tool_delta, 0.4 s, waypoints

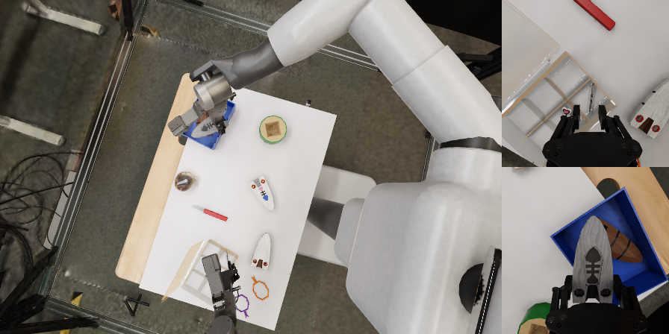R -124 808 197, -14 99 -4, -52 -4 85, 58. L -94 834 -277, -12 94 31, 96 2 29, 28. Camera 927, -1 100 6, 100 1 0

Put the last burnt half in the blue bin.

R503533513497497494459 L466465497498486501499
